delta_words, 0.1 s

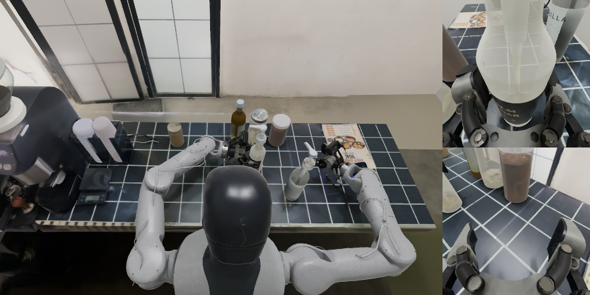R 454 983 657, -62 24 75, 77 0 64, 104. L 185 993 637, 99 15 -9, -9 0 -100, 77. Camera 1117, 1 82 57, 100 -1 0

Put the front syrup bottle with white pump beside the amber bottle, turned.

R right 0 tipaway 0 open 1 L up 20 away 1 tipaway 0 close 12
